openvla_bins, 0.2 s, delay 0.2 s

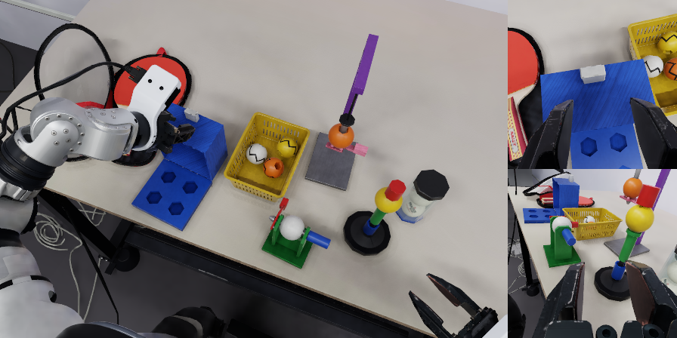R 231 163 541, -60 -64 47, 77 -62 15, 31. L -120 -73 645, 38 -19 90, 82 52 -23, 44. Camera 687, 0 -48 -88

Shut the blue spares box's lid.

128 128 128 128 128 128 95 129 127 127 128 130 127 132
